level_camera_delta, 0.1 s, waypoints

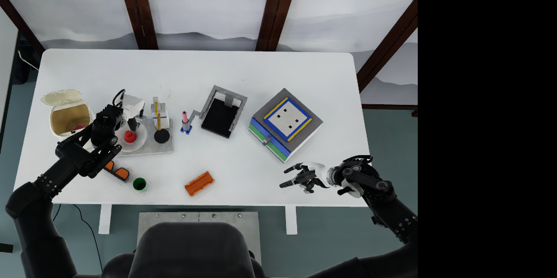R 235 1006 259, -95 30 8, 29 75 60, 90, tips -54 103 180, -55 208 187, -61 125 142, -81 131 131, -100 135 121. L -215 1042 469, 32 95 -6, 20 -1 98, 21, tips 44 111 194, 51 162 206, 49 121 147, 71 121 140, 92 120 134. Camera 1165, 1 93 36, 100 -1 0

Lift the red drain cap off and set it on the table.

L495495485492477466499t500500500
